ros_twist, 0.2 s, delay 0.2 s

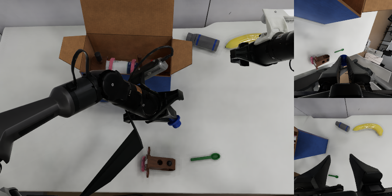R 376 -235 215, 37 33 -87, 19 -94 -28, 54. L 228 -38 187, 0 -60 -80, 13 -79 59, 15. Camera -11 -21 851, 40 5 -92, 1 -100 -5

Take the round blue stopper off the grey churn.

right_twist: {linear: {x: 0.080, y: -0.007, z: -0.069}, angular: {x: -0.49, y: -0.06, z: 0.49}}
right_gripper: {position: 0.054}
left_twist: {linear: {x: -0.019, y: 0.030, z: -0.075}, angular: {x: 0.36, y: -0.52, z: -0.26}}
left_gripper: {position: 0.009}
